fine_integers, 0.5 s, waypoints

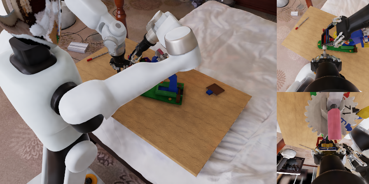R 469 90 285, -30 52 -80, -86 -50 -1, 88. L 381 46 271, 25 16 -96, 53 -85 0, 16. Camera -198 -616 1003, 52 49 -70, 69 -72 0
46939,9020,28453,-23549,13498,7753,8796,38084,4609,27129,-29111,-8304,-4310,1560

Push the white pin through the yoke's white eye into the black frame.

46889,9013,28443,-23568,13482,7761,4683,38663,4962,27163,-29134,-8267,-4222,0
